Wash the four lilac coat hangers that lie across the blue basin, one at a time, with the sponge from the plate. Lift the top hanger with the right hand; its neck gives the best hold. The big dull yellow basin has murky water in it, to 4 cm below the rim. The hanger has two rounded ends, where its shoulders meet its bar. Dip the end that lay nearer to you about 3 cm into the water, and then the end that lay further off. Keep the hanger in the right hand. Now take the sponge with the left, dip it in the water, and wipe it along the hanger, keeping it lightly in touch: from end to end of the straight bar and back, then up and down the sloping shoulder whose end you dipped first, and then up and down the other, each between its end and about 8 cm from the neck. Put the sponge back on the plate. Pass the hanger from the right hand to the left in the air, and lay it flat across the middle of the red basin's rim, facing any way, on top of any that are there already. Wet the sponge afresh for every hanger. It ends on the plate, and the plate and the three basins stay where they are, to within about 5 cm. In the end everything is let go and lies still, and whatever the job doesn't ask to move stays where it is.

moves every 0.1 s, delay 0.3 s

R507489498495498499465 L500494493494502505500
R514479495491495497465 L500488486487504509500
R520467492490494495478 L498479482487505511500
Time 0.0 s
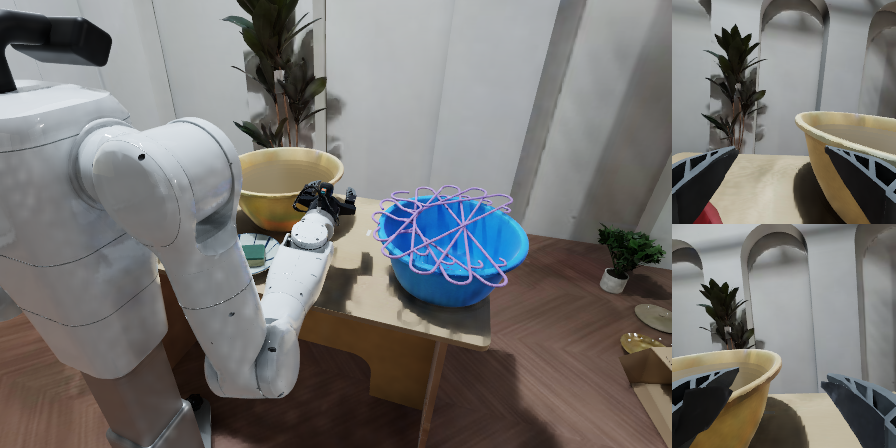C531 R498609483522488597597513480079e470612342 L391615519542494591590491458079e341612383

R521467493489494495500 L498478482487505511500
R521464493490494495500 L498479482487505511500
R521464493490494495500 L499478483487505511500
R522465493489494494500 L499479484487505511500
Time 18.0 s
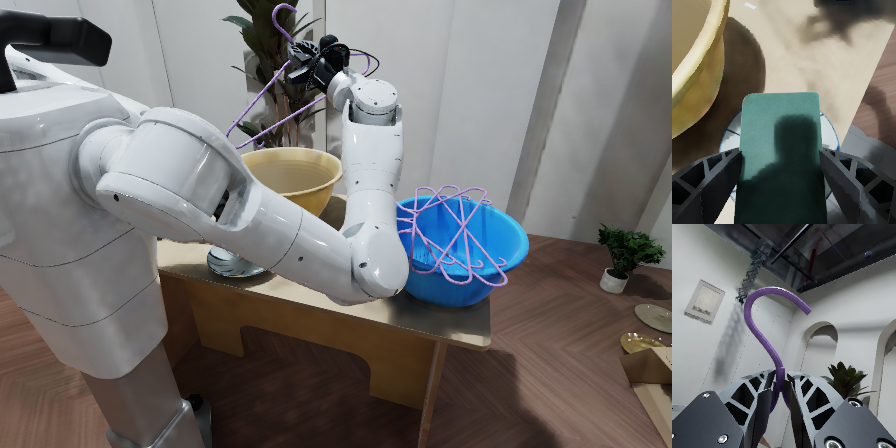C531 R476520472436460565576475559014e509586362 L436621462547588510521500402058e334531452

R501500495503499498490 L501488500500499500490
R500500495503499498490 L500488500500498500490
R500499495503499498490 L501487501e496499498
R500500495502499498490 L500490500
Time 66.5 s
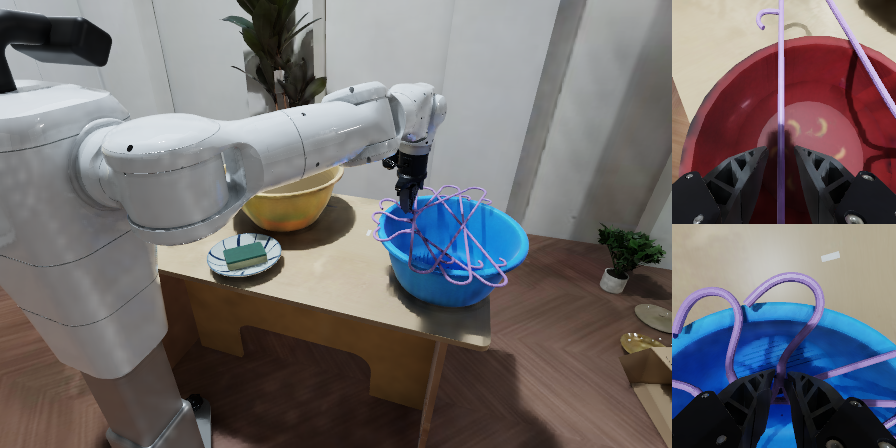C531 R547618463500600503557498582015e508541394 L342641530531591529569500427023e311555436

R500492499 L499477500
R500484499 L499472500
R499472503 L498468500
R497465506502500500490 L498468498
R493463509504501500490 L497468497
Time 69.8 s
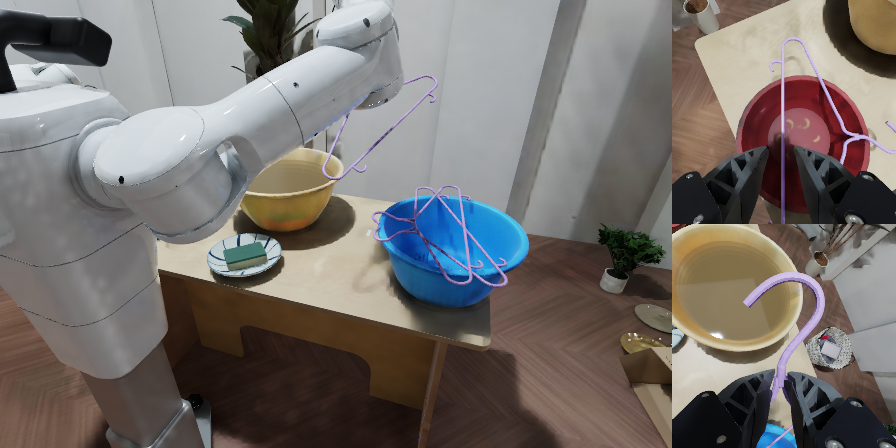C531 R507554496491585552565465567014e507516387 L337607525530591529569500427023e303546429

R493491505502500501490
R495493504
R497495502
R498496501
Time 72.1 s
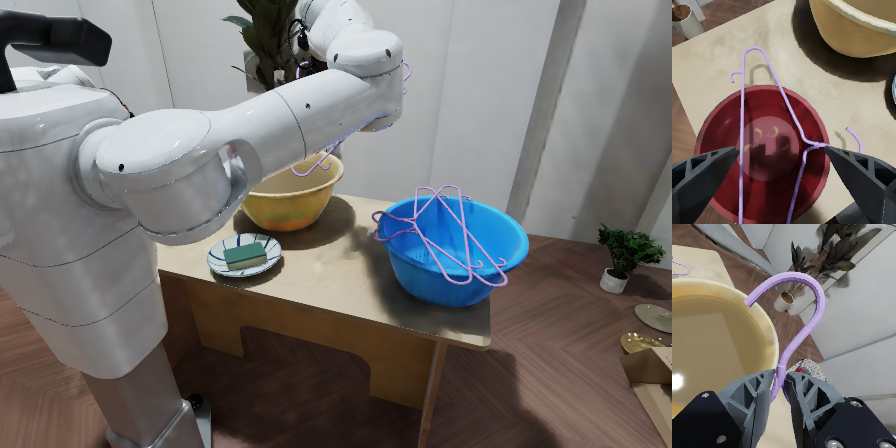C531 R489550513490563577570450551014e510525388 L355607513533591527564500423078e300545424

R470517520510500503490 L529505477500503501500
R473521519509501503490 L529505477499503501500
R474526517508500503490 L528506478499504501500
R475528516508500503490 L529506479499504501500
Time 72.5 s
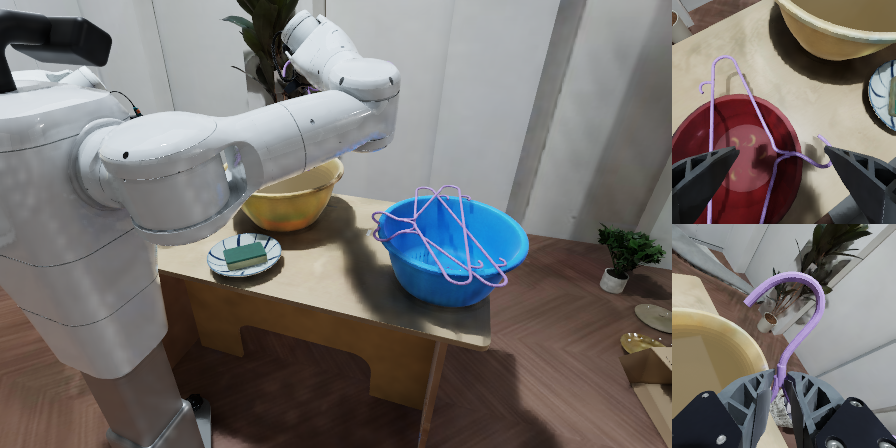C531 R477553523489546588573444538014e508536393 L369607504535590526560500420078e300545424

R480532514506501502490 L529507478499504501500
R482534512505500501490 L529509478500504501500
R486536510504500501490 L528510478500503501500
R488539509503501501490e489527506 L529512477499504500500
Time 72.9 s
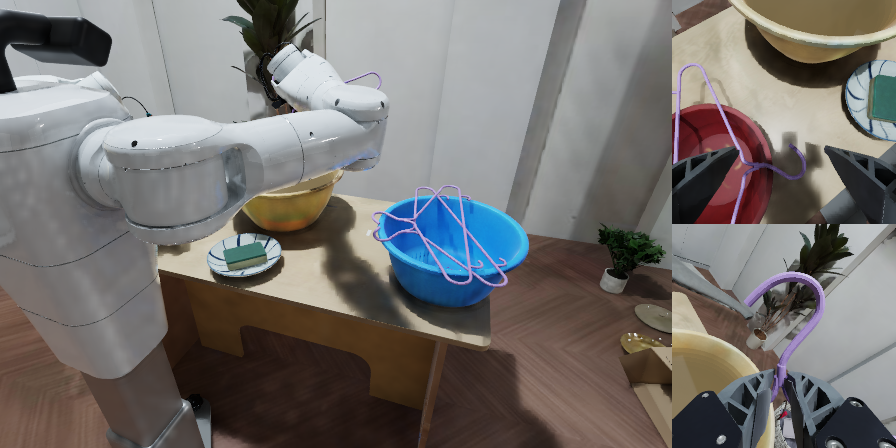C531 R469560530489535593575442531014e505544397 L379609497535590524557500418078e301543425

R491535507e490524505 L528513477499504500500
R492530504501500501490 L527514478499503501500
R495505502500500504490 L526514478499504501500
R496487499497500506490 L525515479499504500500
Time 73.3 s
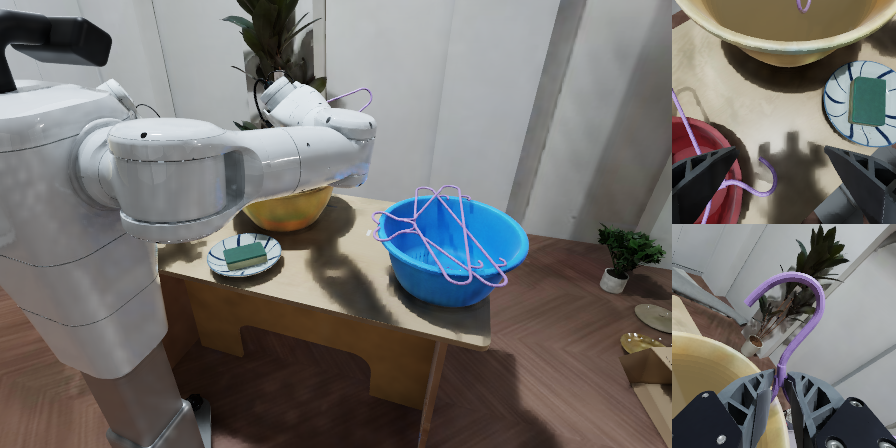C531 R464573534489528595576441526014e501553400 L390612489536590523553500415078e303543429

R494469498497500509490 L523515480499503500500
R492464498497500512490 L522516480499503501500
R491468497496500515490 L522515481500503501500
R489471497495500517490 L520516482e514497514
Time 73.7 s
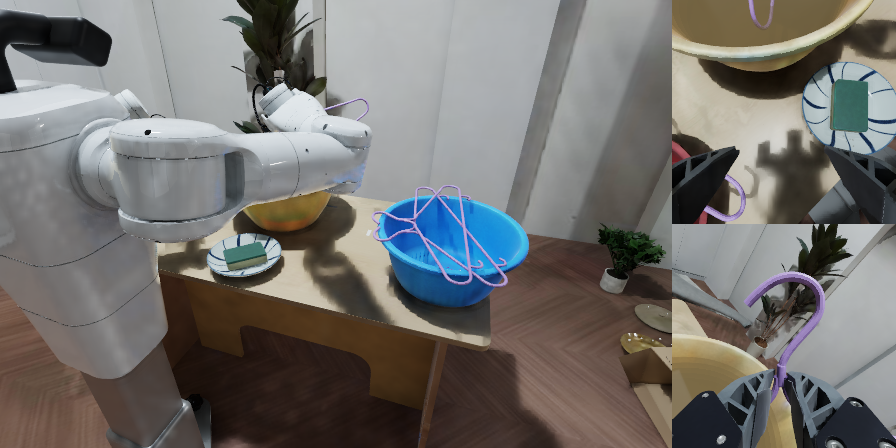C531 R461572534487530594581449528014e500555401 L402618481537590521550500413078e308544435

R488479496495500518490 L519516482499503500500e514496513
R488483497495500518490 L516515484499503501500
R489493496494500518490 L516513486
R489498497494500518490 L516514486499502501500
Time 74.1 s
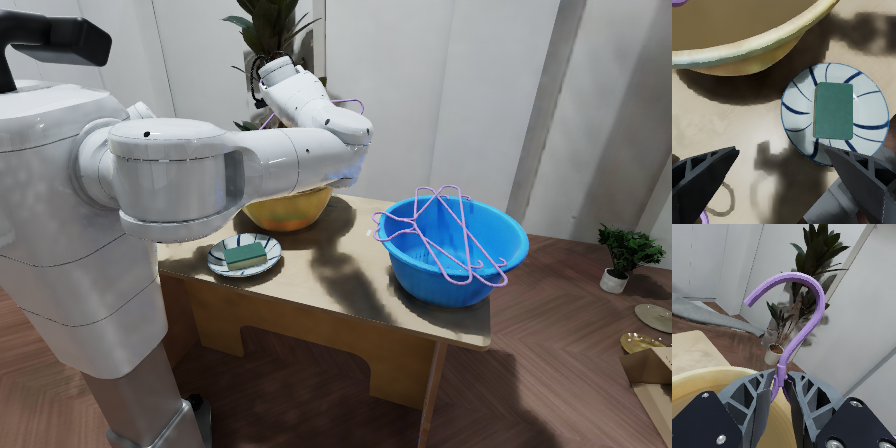C531 R457562533481533593590468530014e499553402 L410622475538590520547500412078e312545439

R490502497494500518490 L514514486
R490502496493500518490 L513514487499502500500
R490504496493500518490 L512513488
R489504497494500518490e492518501 L511513489500502501500
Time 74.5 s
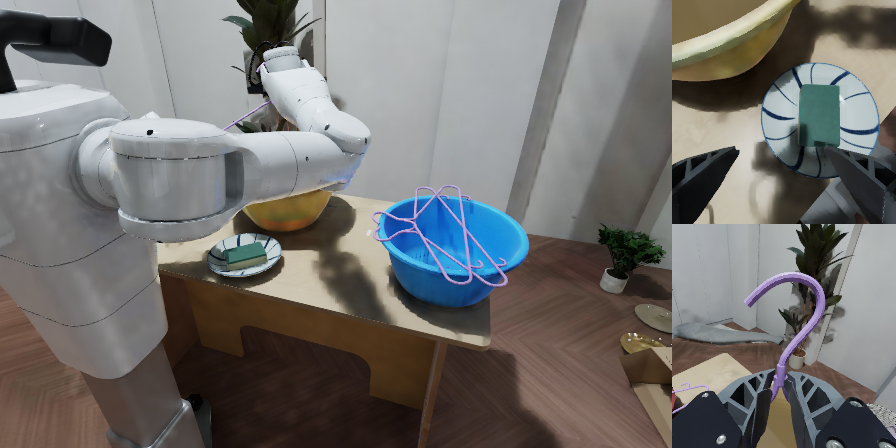C531 R452558532470533589595499532014e497556403 L418627470538590519545500411078e318545444

R489511496494500518490 L510512489
R488516496493500519490 L509511490e513499508
R489524496493501518490 L508511491499501501500e512499507
R489527496494501517490 L508509493
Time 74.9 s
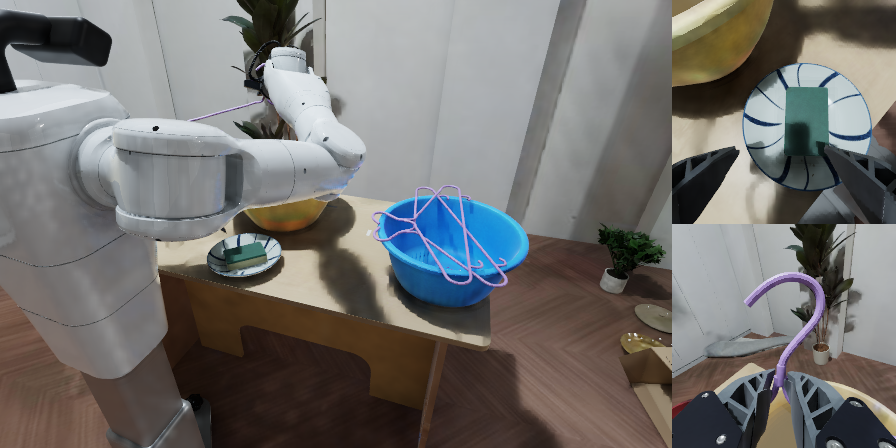C531 R448559530462533587592522531014e495561403 L423631467539590519543500410078e323547447

R490534496494500515490 L507508493500501500500
R492536497495499513490 L506508493
R495532497496500509490 L505508493
R497527498497500506490 L505507494499501501500
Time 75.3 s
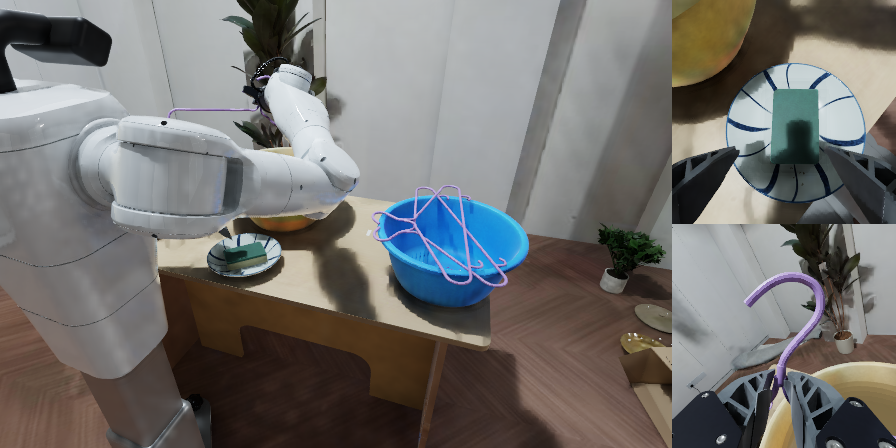C531 R443568529454529584582550528014e492570401 L428634463539590518541500409078e328547450

R498501499499500502490 L504507495
R501480500500500498490 L503506495
R501463501502500496490 L501505496
R501459501503500496490 L499503498
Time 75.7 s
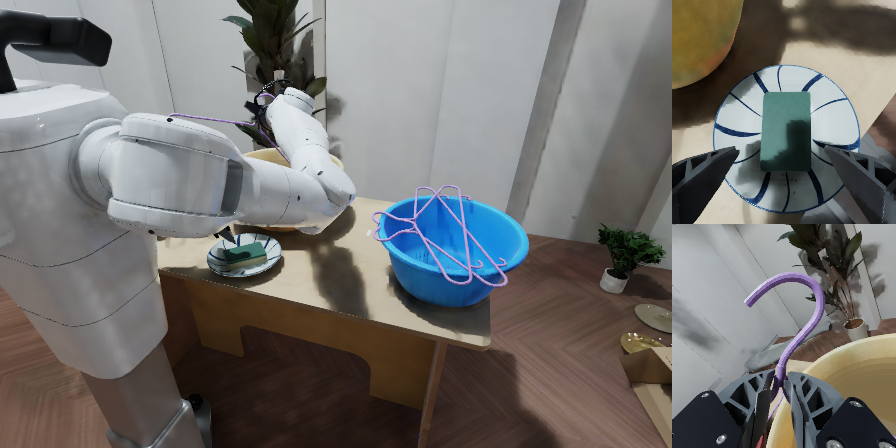C531 R442577528452528583578558526014e491574400 L430636462539590517540500408078e330548451

R501463500502499496490 L498502499
R501469500502499497490 L498502499
R501475501502500497490 L498502499
R501487501 L498502499
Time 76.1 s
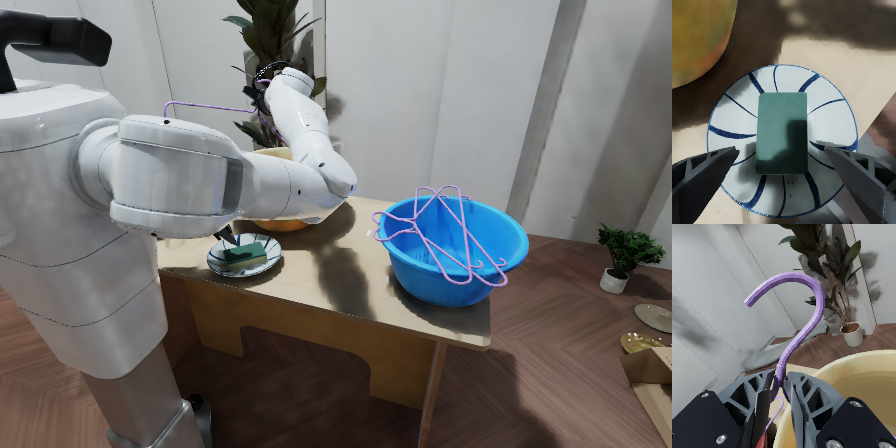C531 R442565528453529583580554526014e491570402 L431637461539590517540500408078e332549452

R500488500 L498502499
R501489500 L499501499
R501487500500500499490
R500490500
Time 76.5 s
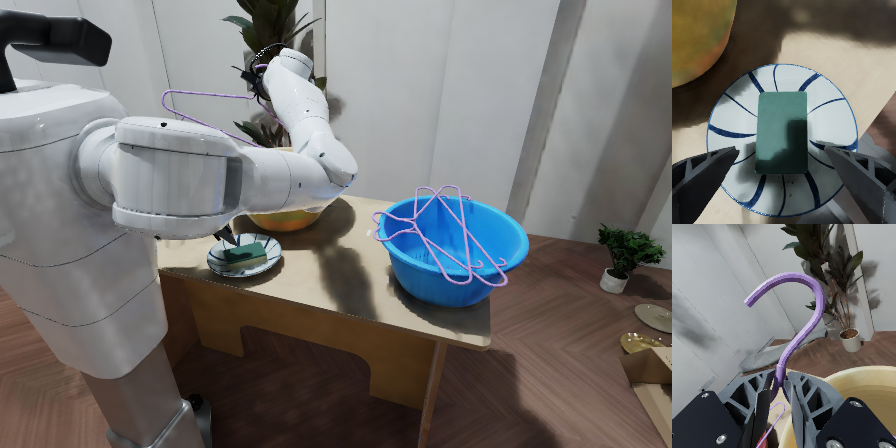C531 R443557528454529584582551527014e492565404 L430637461539591517540500408078e331549452

R500492501501500498490
R500493501
R500493500
R500493500e505490500
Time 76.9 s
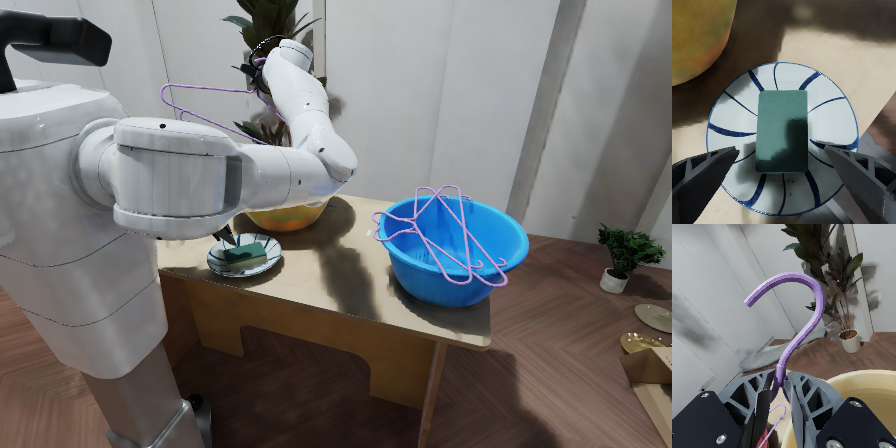C531 R443553529454529584582550527014e492563405 L430637461539591517540500408078e331549452

R501495500e505491499
R503500500
R502502500
R501502500
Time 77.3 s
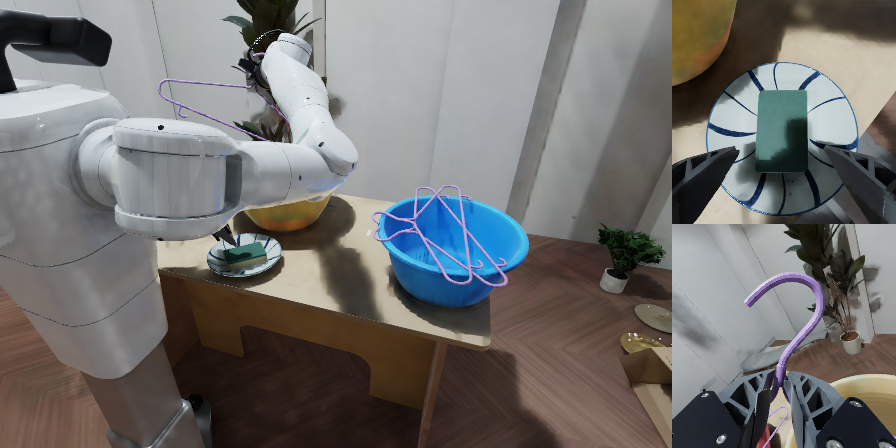C531 R443550529454529584582549528014e492561405 L430637461539591517540500408078e331549452

hold
hold
hold
hold
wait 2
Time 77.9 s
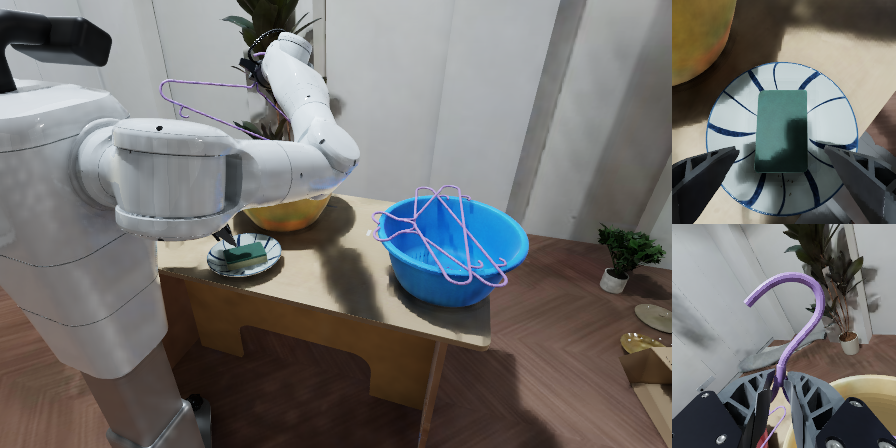C531 R443550529454530584583549528014e493560404 L430637461539591517540500408078e332549452

R507496492503499498490 L504514503501501498500
R513491484506498496490 L509527505502502496500
R519489478508497495490 L510535505500501497500
R520488475509496494490 L511535505
R523487475509497494490 L509527505
R523486475509497495490 L506519504
R522486474509496495490 L503509503500500500460e503509499
